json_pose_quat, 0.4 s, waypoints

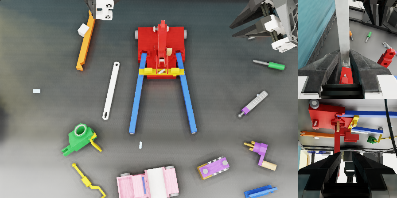R 182 -173 148, -17 72 -67, -97 -24 0, 16. L 254 27 195, 12 -97 -20, -97 -16 19, 12. Camera -149 -10 780, 27 2 -96, 3 -100 -1
{"right": {"position": [0.182, -0.173, 0.148], "rotation": [0.250, -0.720, 0.565, 0.317], "gripper": 0.016}, "left": {"position": [0.254, 0.027, 0.195], "rotation": [0.461, 0.630, -0.453, 0.430], "gripper": 0.012}}

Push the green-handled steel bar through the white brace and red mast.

{"right": {"rotation": [0.251, -0.720, 0.564, 0.316]}, "left": {"position": [0.248, -0.017, 0.116], "rotation": [0.508, 0.631, -0.467, 0.354], "gripper": 0.000}}
